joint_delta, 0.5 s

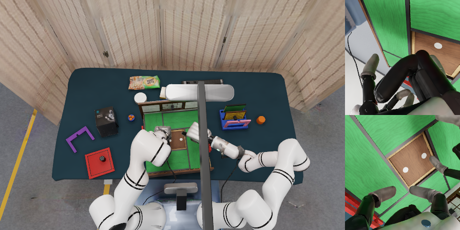R joints 46 -76 7 -98 -94 49 -25, 361 -65 148, 20 29 -93, 44 83 35, 22, tips 14 95 117, 4 119 150, -8 77 94, -25 82 77, -43 75 77. L joints -137 -82 38 -101 0 8 -30, 333 37 129, -46 -52 -72, 85 -3 -52, 86, tips 27 77 136, 42 151 144, 34 76 79, 51 74 70, 61 80 51. Camera 15 45 1238, 40 -2 -92, -3 -100 1

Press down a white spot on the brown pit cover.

R505310439866212753532507t500500500i500499500l500500500 L530413499538486545490506t500500500i500500500m500500500
